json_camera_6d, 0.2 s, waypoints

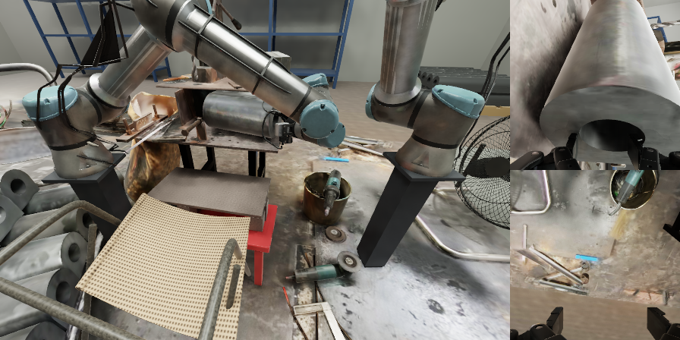R 600 -580 735, 0 44 90, -100 -1 1, 88. L 92 -195 816, -38 -33 86, -2 -93 -36, 56. Camera 368, 0 -83 -56
{"right": {"position": [0.600, -0.580, 0.735], "rotation": [-0.011, 0.899, -0.438, -1.000, -0.008, 0.009], "gripper": 0.088}, "left": {"position": [0.092, -0.195, 0.816], "rotation": [-0.923, 0.159, -0.351, -0.022, -0.931, -0.363], "gripper": 0.056}}

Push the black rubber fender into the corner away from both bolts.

{"right": {"position": [0.600, -0.580, 0.735], "rotation": [-0.011, 0.899, -0.438, -1.000, -0.008, 0.009], "gripper": 0.088}, "left": {"position": [0.085, -0.199, 0.817], "rotation": [-0.921, 0.159, -0.355, -0.021, -0.932, -0.362], "gripper": 0.058}}
